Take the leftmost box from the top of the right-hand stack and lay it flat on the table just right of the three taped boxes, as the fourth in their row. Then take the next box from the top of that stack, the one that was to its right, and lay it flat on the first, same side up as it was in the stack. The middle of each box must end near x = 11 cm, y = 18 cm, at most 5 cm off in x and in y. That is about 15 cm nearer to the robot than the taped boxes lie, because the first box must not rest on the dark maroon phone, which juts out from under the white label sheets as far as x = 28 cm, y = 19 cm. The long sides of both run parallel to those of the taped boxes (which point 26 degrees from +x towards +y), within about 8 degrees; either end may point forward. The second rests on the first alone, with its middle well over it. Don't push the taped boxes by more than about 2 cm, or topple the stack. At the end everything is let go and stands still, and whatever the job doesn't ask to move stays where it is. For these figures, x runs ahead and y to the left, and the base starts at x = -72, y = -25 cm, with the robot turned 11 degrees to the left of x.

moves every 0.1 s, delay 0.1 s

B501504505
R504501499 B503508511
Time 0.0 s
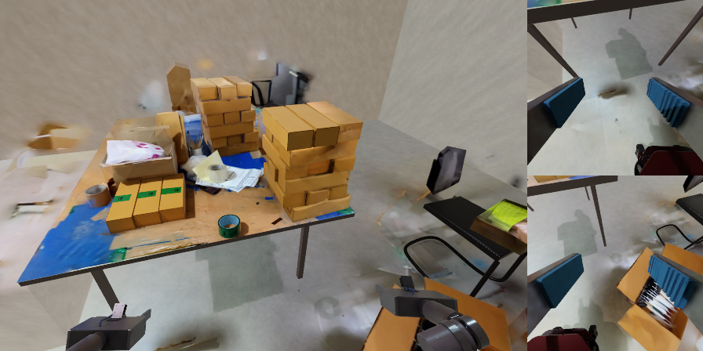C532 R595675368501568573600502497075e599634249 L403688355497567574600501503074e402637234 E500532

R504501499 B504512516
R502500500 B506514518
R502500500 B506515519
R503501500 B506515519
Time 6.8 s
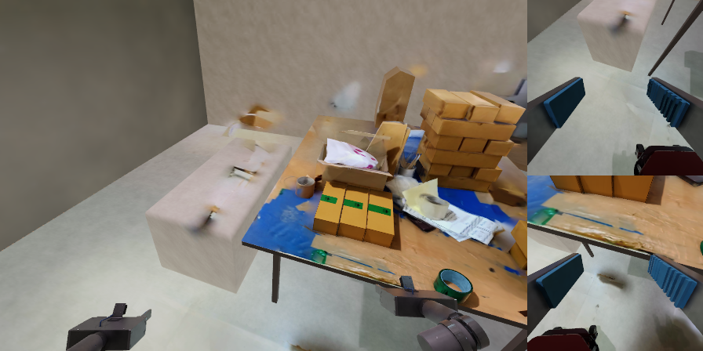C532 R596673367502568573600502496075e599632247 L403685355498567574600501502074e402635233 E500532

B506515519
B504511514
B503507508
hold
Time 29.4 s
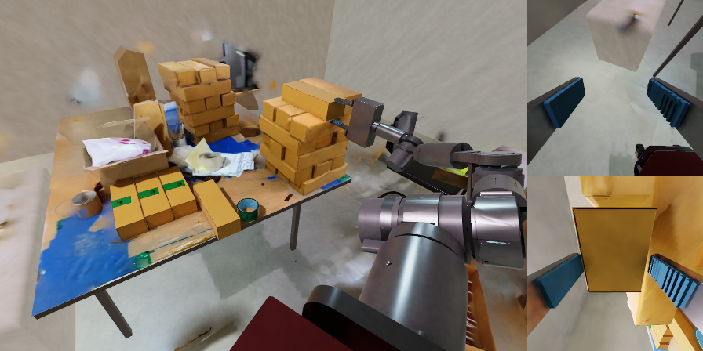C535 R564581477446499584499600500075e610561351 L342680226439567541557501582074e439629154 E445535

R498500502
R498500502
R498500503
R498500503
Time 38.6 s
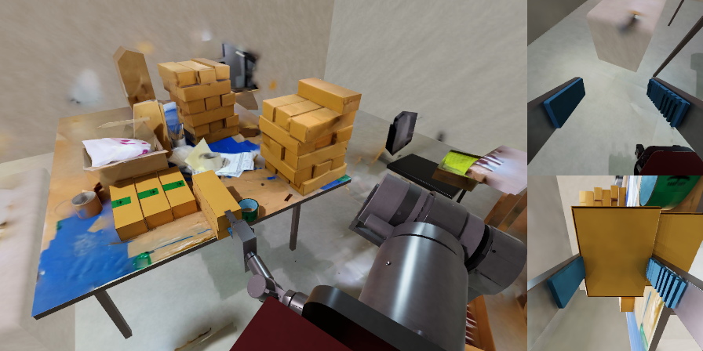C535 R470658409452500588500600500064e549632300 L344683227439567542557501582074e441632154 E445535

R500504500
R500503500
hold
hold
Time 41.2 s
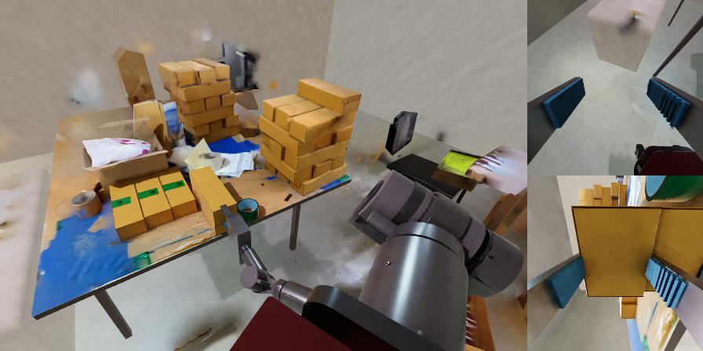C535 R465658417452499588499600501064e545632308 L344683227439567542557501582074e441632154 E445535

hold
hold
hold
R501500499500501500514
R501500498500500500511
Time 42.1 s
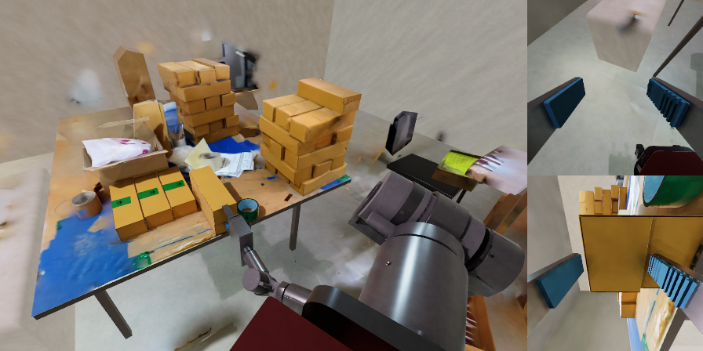C535 R467658415453499588499600501075e547632305 L344683227439567542557501582074e441632154 E445535

R514481477
R515478475
R515480475
R508489486
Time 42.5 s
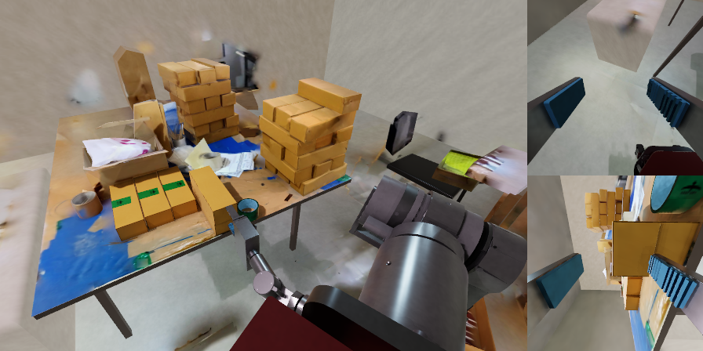C535 R473650405453498588500600502075e552631294 L344683227439567542557501582074e441632154 E445535

R502498496
hold
hold
hold
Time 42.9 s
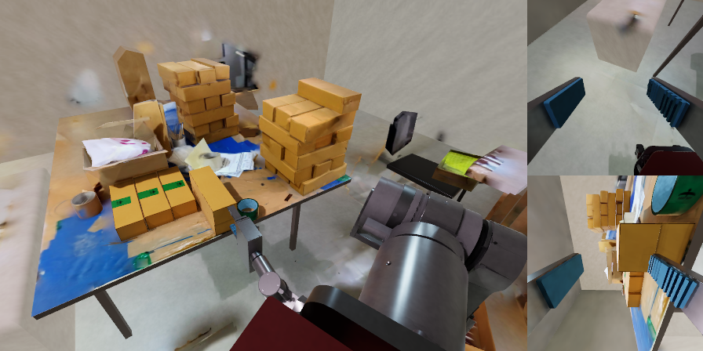C535 R474648403453499588499600501075e553631289 L344683227439567542557501582074e441632154 E445535

hold
hold
hold
hold
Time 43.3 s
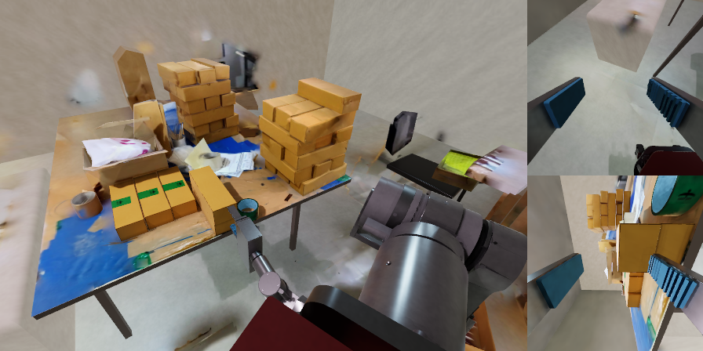C535 R474648403453499588499600501075e553631289 L344683227439567542557501582074e441632154 E445535

hold
hold
hold
hold
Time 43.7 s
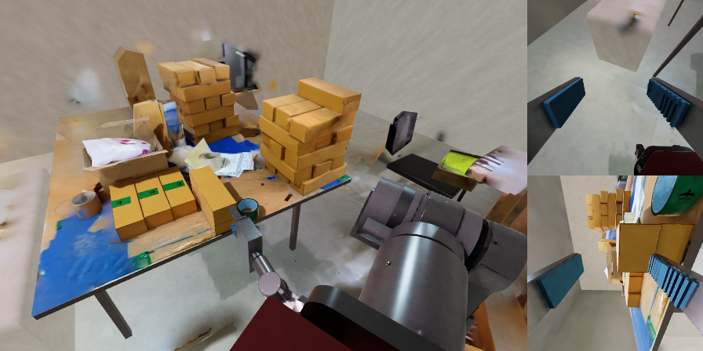C535 R474648403453499588499600501075e553631289 L344683227439567542557501582074e441632154 E445535

hold
hold
hold
hold
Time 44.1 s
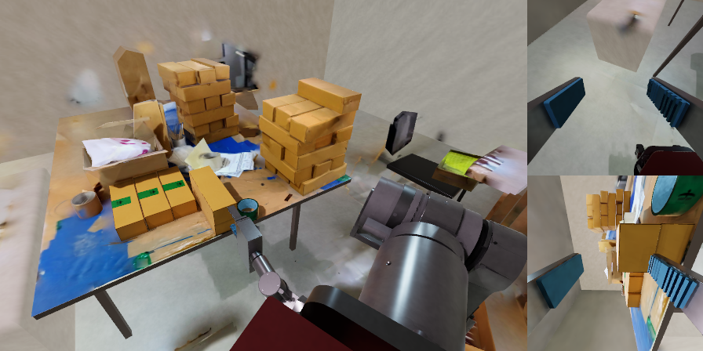C535 R474648403453499588499600501075e553631289 L344683227439567542557501582074e441632154 E445535

done
